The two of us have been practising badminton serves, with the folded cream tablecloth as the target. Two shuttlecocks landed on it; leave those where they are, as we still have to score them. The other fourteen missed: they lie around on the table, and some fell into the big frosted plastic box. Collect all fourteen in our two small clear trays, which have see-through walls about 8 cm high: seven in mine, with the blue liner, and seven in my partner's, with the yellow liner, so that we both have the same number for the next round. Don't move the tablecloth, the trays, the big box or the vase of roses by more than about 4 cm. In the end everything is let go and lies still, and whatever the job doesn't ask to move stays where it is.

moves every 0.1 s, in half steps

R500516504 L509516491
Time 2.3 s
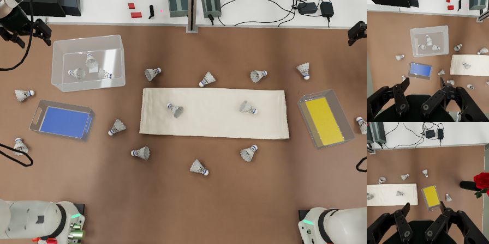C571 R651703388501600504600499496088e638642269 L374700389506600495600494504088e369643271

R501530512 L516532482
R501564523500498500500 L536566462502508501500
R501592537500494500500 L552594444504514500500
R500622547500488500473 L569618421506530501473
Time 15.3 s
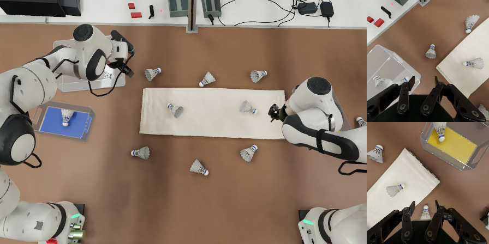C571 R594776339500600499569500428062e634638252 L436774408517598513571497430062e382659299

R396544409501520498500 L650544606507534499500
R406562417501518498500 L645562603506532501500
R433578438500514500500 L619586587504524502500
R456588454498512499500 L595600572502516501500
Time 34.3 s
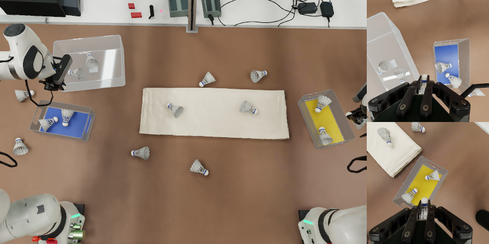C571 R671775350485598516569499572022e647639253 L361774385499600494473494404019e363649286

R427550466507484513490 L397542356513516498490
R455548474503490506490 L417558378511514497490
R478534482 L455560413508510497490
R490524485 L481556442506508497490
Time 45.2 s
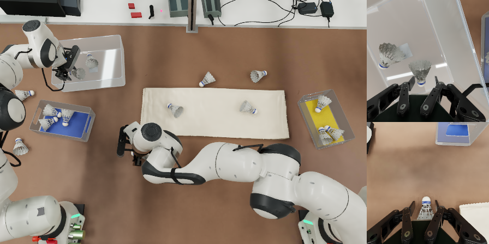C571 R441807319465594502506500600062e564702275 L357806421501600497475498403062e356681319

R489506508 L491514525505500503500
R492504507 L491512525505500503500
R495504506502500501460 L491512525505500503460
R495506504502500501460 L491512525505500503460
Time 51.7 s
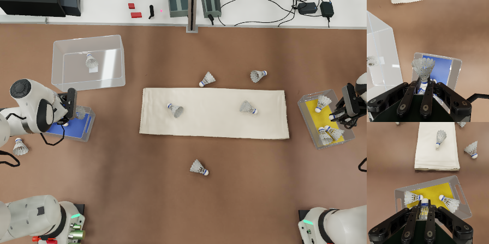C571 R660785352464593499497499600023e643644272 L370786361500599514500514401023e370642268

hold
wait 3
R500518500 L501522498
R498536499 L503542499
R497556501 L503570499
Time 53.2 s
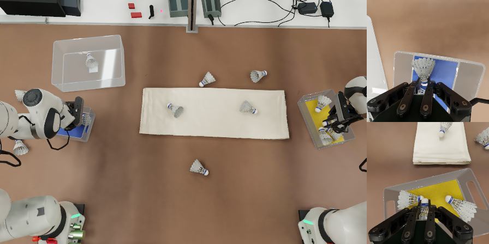C571 R659799350465593498497501600023e641648282 L370806360501599512498512401023e365649287

R504504518 L506498505
R504504518502500501515 L505498503504496502515
R505506516502500501515 L505498503502496501515
R504506513502498501515 L504498500503496499515
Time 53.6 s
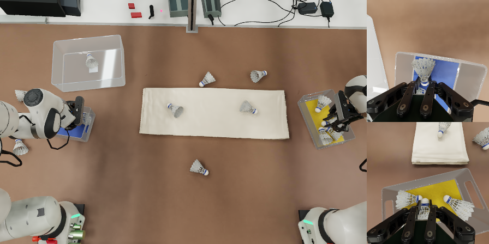C571 R659799352464593499497500600034e641649283 L371806361500599513499513401033e365649287

R503506508500498500508 L503498499503496499508
R501504503
L500500496
R504480500 L500488491
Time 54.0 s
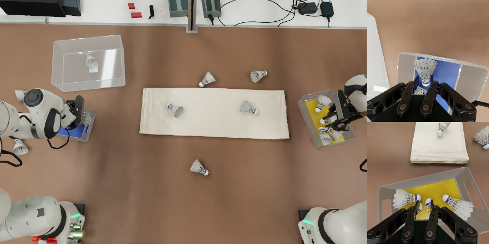C571 R660800352465594499496500600037e641649284 L371805362500599514500514401038e365649287

R512458499 L500474491
R510418494 L499442488
R503382486 L498412486
R460362468497504501500 L487382486
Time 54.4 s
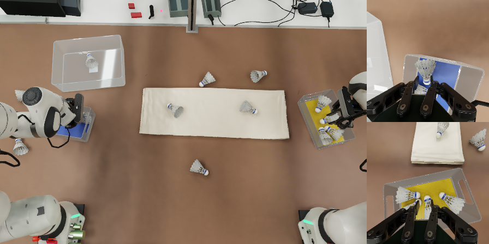C571 R662793354466594499495499600037e642647279 L372800363501599515502515401038e366647282

R419356453497508501500 L476362485
R368380429496510498525 L452364497495500502500
R335406409495512497525 L434372510495496502500
R319438398493516492522 L411398532492492498524
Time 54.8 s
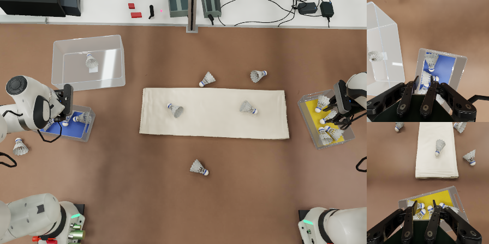C571 R646777350467594499500501600053e641640261 L365783365499599515505515401039e369642268

R319460398493520487513 L395420549490488497524
R326478402495522484500 L384448561488486494522
R331488405498524483500 L380468570488484494512
R338494408498524483500 L379488576485484494500
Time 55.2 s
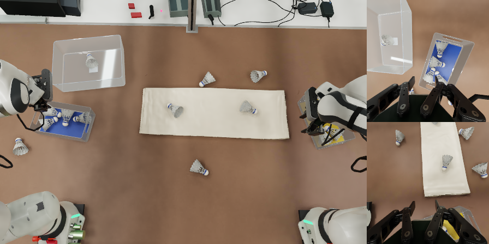C571 R617773339472596497509506599062e639638247 L348773372498599512516512402062e366643268

R343496411499526481500 L379502581485484494500
R348496416500526482500 L381514585485482494500
R349496418500526482500 L380520586485480494500
R351496422500526482500 L382530587485480494500
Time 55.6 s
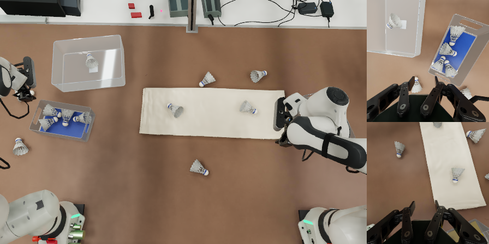C571 R590773328479598497521507598062e635638241 L329774383498600507526508404062e358647280

R352498425500526482500 L383540585486480493500
R351498431503526481500 L396558579488482494500
R347496438502526483500 L406572572489482494500
R343500442502526483500 L432582557489488494500
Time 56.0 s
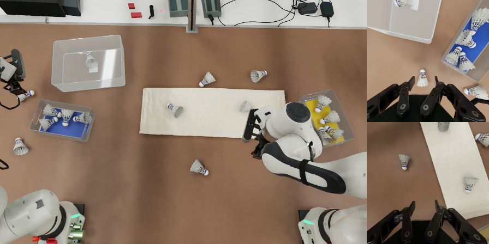C571 R566772316487599499532505595062e630638240 L314782393498600504536504407062e349656293

R339506445499526484500 L454582544491492495500
R338518447498524483500 L476566528493496496500
R337526444498524483500 L485550519495498497500
R343546447495524484500 L492524516
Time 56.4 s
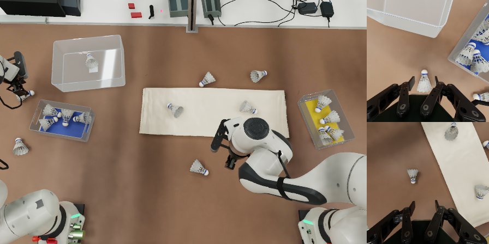C571 R541773307494600502542501591062e622640248 L310793395499600500538500408062e345663301

R344564448494522486500 L493506514
R376588460495518488500 L494496512
R403606470495514488500 L495492509
R444600486496510491500 L496494507
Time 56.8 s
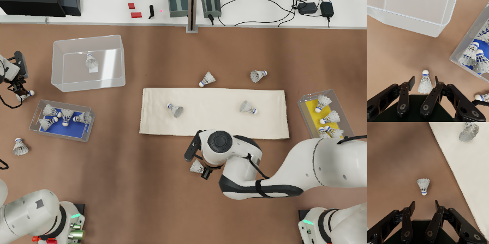C571 R523784299498600500548501588062e612645265 L309794397499600500538501408062e344664302

R469588499499506493500 L497496505
R486558509502504496500
R494530511505504498500
R498510508507504499500 L500502496
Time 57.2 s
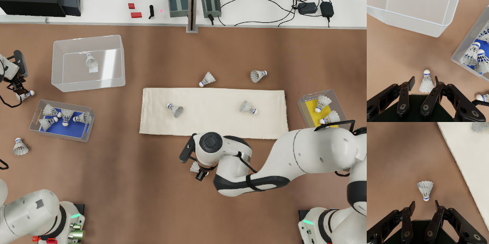C571 R520793298499600496550504587062e606651273 L309793398499600500538501408062e344664302

R501500507508502497500 L500500496
R503500506508502497500
R506500505508502497500
R507500504506500497500
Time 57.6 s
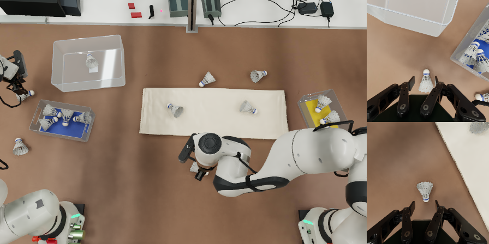C571 R519793299499600498550502586062e605651273 L309793397499600500539500408062e344665302

R505500503
R505498503
R505496503
R505496503
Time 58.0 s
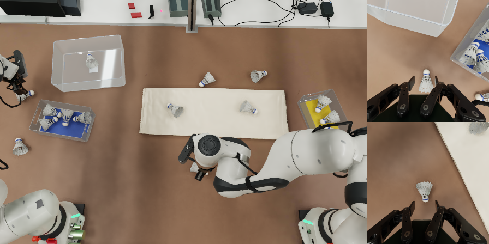C571 R519793299500600500550500587062e605651273 L309793397500600500539500408062e344665302

R504496502
R504496500
R504498497
R504500497
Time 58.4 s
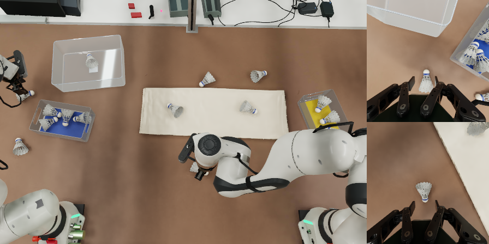C571 R519793300500600500550500586062e605651273 L309793397500600500538500408062e344665302

R505500496
R505500496
R505500496
R505500496
R504500497
hold
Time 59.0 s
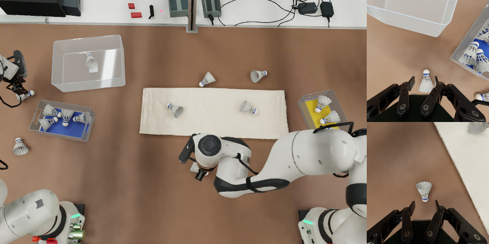C571 R520793299500600500550500587062e605651272 L309793397500600500538500408062e344665302

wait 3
R502516496 L500518500
R503534490 L498534499
R503554490500496500500 L498556499
R497572492 L496574503
R489576494 L495576506
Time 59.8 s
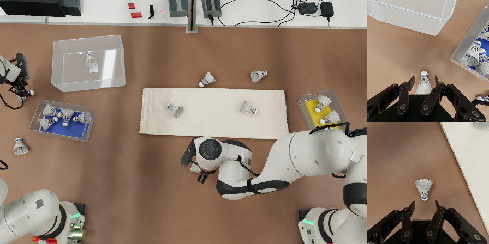C571 R522798298502600501548498588062e604652273 L309799396501600498538498408062e343667304

R486576497 L493570510
R484566501497502505500 L491556513
R482554504497502505500 L490542515
R479538505 L489526517
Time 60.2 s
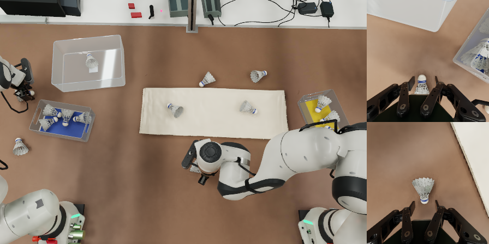C571 R523805297502600500547499588062e601655276 L310807395501600498538497408062e341670307

R478528507 L489516517505500503500
R477520506 L487510516505500503500
R477518506 L487508516
R477516506500502504460 L490508515505500503460
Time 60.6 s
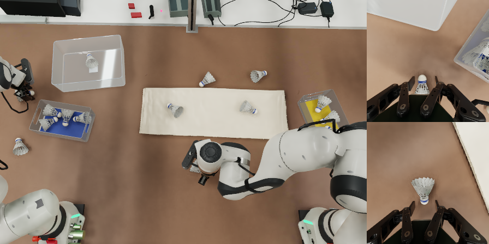C571 R523806297502600500547499588061e600656277 L309807395501600498538498408061e341671307

R478516507500502504460 L490510515505500503460
R481516506500502504460 L494510512504500502460
R487514504499502502460 L495508509502500501460
R492510503499500502460 L495504504501500503461
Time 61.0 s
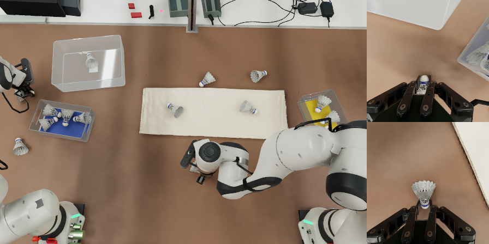C571 R521808297500600500548500588026e599657278 L309809397501600500539500408024e340672308

R496504500500500500469 L496502503499500502471
R500476500500500500478 L498486499499500502481
R503454499500500500479 L499472497499500502482
R512404502500500500480 L500442496499500502482
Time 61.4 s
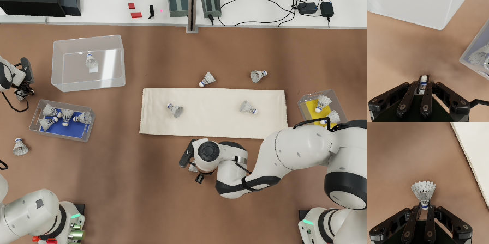C571 R519807298499600500549501587020e599656278 L308808398500600501539501408018e341672307

R523358503 L503414490
R563326517500504496490 L512380481498492499490
R599314531501506494490 L520356470498484495490
R648338546501512494490 L538346454501468489490
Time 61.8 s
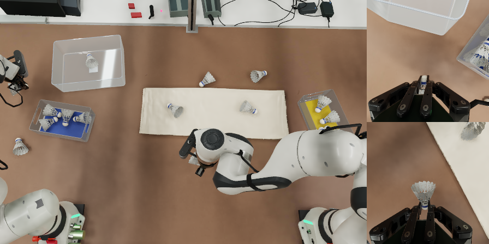C571 R521785303497600499552502585020e609648269 L307794401500600503541503409018e343666303

R680370554501516494490 L554346440503456486490
R702414558501520494490 L576366416504448484490
R710446560501522494490 L593384400503444481490
R710470560498524495490 L613412383504442479490
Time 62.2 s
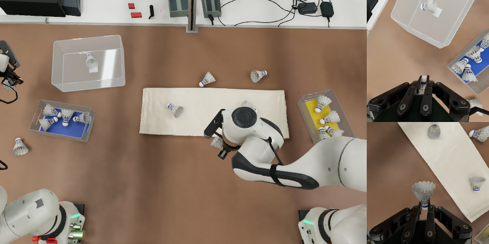C571 R545772317499600501562500579020e621640254 L314775396505599509561504421018e349655291

R706484558497524496490 L624434371502440479490
R700490557496526498490 L629460366502438479490
R694492556496526498490 L629478366504438479490
R687492557498526499490 L626496367504438479490
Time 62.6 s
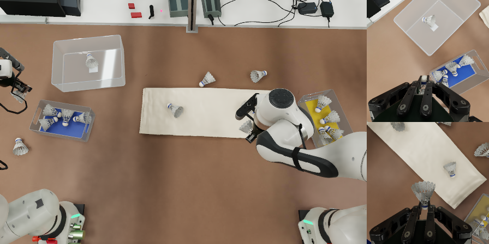C571 R573772330500600501573499568020e628639250 L331769382514598513580496440018e358646277

R681490556497524501490 L625508369503438481490
R677492559497524501490 L616524378502444483490
R678492562497524501490 L607534387503448486490
R678494562498524499490 L582546408501460489490
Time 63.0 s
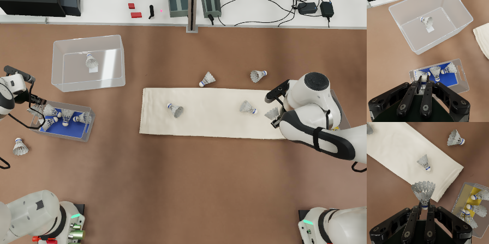C571 R600771343500600501583500556020e632638251 L346774369520596519592489462018e365642266

R674494564498522499490 L560554425502470492490
R669500570498522499490 L537548447500480496490
R663506576497522501490 L521542464501486498490
R661522580496520500490 L514526478500492500490
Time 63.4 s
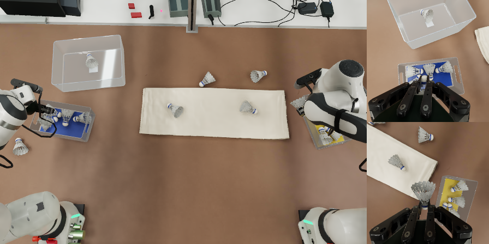C571 R626771354500600502590499543020e635639256 L351781362520596521595486471018e367642264

R659536584496516500490 L510516485
R635558573496510500490 L510508489
R612576566496506503490 L510504489
R570580543 L510502489
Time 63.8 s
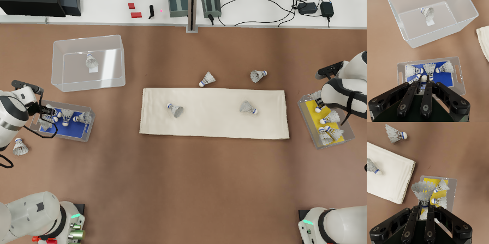C571 R648778364501600501593498536020e638642268 L351782362520596521595487471018e367642265

R537576528 L510502489
R510550516 L510502489
R496524507 L507500490
R494504503 L504498493
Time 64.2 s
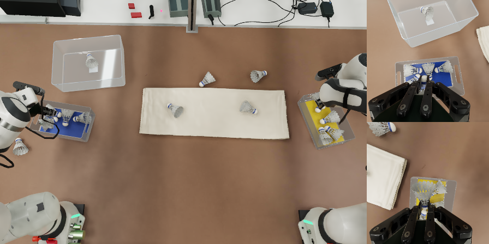C571 R652787367502600499593498536020e640646277 L353783361520596521595486472018e367642265

R493494501 L500496496
R494492499 L499494497
R492492498 L500494500
R493494496 L500494500
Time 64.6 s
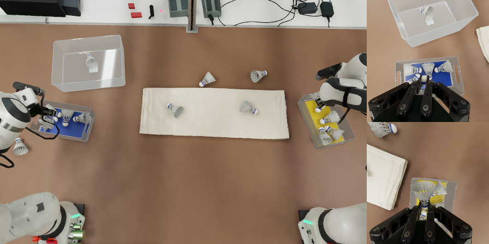C571 R651786368501600500593499536020e640646278 L353782361520596521595487472018e367642265

R496494495
R497494494
R498494495
R498494495
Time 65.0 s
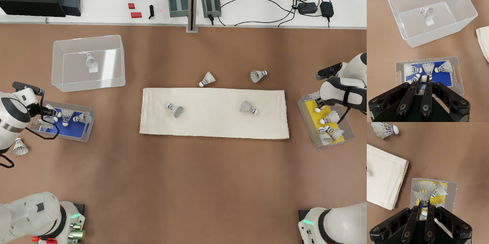C571 R651786368500600500593500537020e640646278 L352782361519596521595487472018e367641264

R498496495
R499498493
R499500493
R500500491
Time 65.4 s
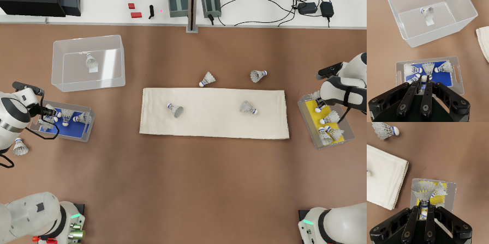C571 R651786368500600501593500537020e640646277 L352782360519596521595487472018e367641264

R499500493
R499500493
R500500496
hold
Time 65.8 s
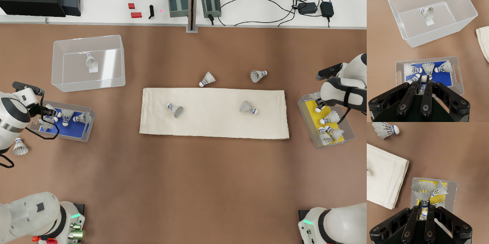C571 R651786367500600500593500537020e640645277 L352782360519596521595487472018e367642264

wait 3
R500516500 L501522503
R502534501 L499542506
R501554503 L501568507
R503572508 L496590512
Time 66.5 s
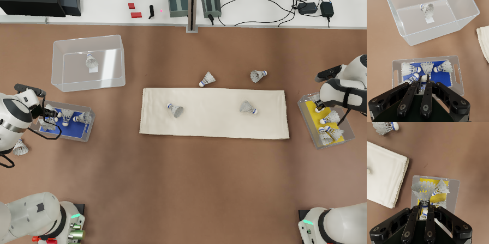C571 R651788365499600498593501537020e640646278 L354786359521596521595485474018e366642268

R504578513 L493590514
R502576517 L491584518503504504490
R504566518 L489566521503504504490
R503554520 L488554523503504504490
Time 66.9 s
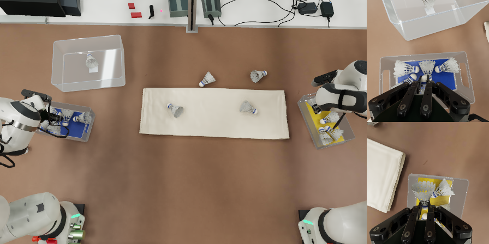C571 R651797364499600498593502536020e640649283 L354797359522596520595484474018e363645277

R502538522 L486534522504504505490
R502526522 L485522519504504505490
R501520523 L484514517504504505490
R501516523 L485508515503504506490
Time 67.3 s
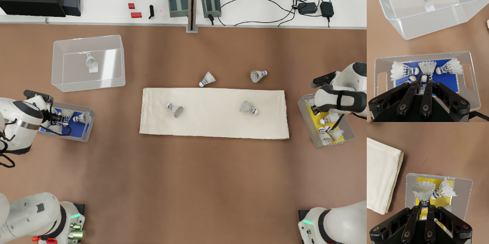C571 R651799364499600498593502536020e640650285 L354799360522595520595483473018e362647281

R501516523505498498518 L485508512503502506520
R501516523505498498518 L485508510503502506520
R501516519504498497518 L489508508503502504520
R500512513501498498511 L493508505502500501512
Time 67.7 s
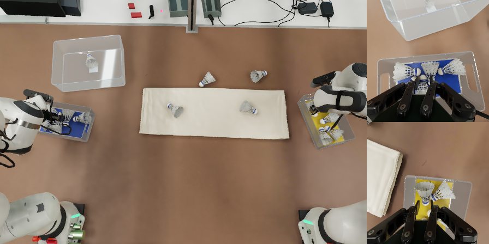C571 R651800366500600500593501537037e640650286 L353800361520596521595486472037e362647282

R499508511 L495504504
R501502507 L496502503
R503476504 L496486498
R503452499 L494472495
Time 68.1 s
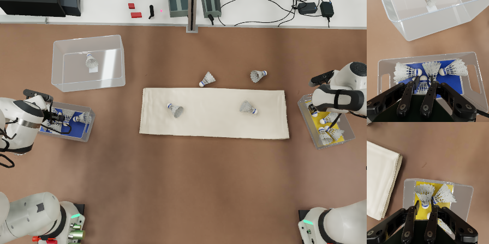C571 R651800368500600500593500537038e640651287 L352801362520596521595486473038e361647282

R492410498 L493442492
R481370492498502499500 L493412487
R439354500498510499515 L501390498
R402354505498518499515 L512378506496496498500
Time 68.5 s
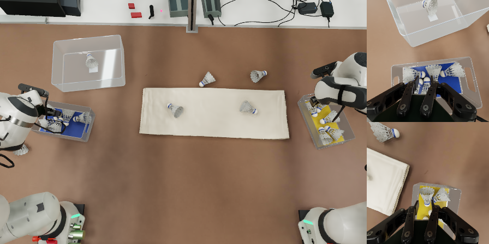C571 R646787372499600502593500536045e638647281 L350792366519596523595488471038e363645277

R362384513497532501521 L526386532494490499505
R340418520497544501513 L536400557491486500505
R330452526496554503509 L543424586488482501523
R329476530495560502500 L548446606487478502518
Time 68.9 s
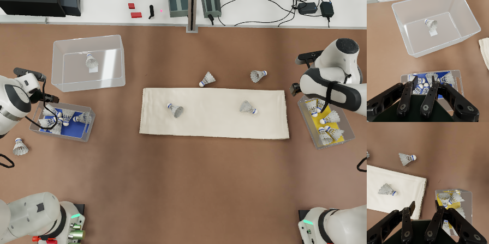C571 R621774378498600505598501517062e633645276 L354777376516596523596489476050e365643271

R332490536495564502500 L551470619485476503516
R333498543494566503500 L549488627485474503506
R333504548494566503500 L546504632484474505500
R331504551494566503500 L539512636484474505500
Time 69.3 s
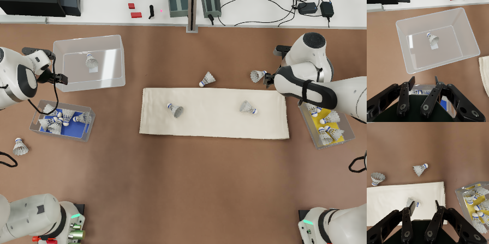C571 R593773385497600507599504487062e625649281 L362772395512597521599491486062e364647280

R330504553494568503500 L536514638484474505500
R327502554493568505500 L530514640485472508500
R329502555493568505500 L528516641485472510500
R330504558493566505500 L527518643486472513500
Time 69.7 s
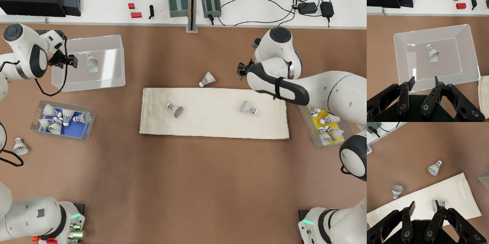C571 R565773393494599508590509456062e615656289 L369773415509598518600492497062e364655296

R332510561494566503500e424588567 L527526643486472513500
R332516563494566503500e420602566 L526532645488472514500
R336534563494562503500 L521548637490476515500
R340550565495558502500 L515558630490478515500
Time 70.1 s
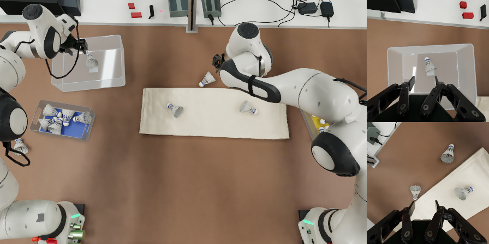C571 R538775400492599509572512432062e604669297 L376777435505599515600494508062e367668311

R367574557494544499500 L507570603493482514500
R394594551495534497500 L500574581494484512500
R438590540496522495500 L493562553496488512500
R472578533497516496500 L488548532496490512500
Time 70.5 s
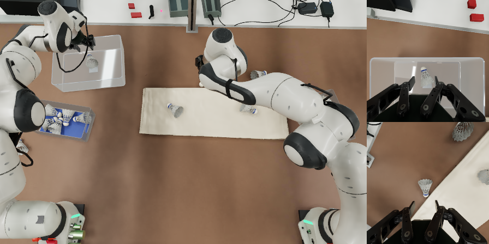C571 R521789405492599509561512422062e594687304 L378789446503599513599495512062e369683321

R495542522497510496500 L484522517496492512500
R505510516497508496500 L484502510496494512500
R506490510497506496500 L485490503496494512500
R507482504497506496500 L487488500496494512500
